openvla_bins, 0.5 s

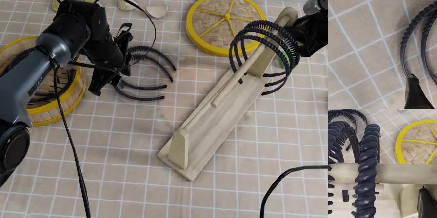R 250 -159 741, -61 -11 78, 61 -69 38, 11. L -93 -68 811, 19 36 91, 44 -86 25, 24. Camera 753, 0 -50 -86

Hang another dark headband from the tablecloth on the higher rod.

128 128 128 128 128 128 16 125 127 131 118 122 118 61
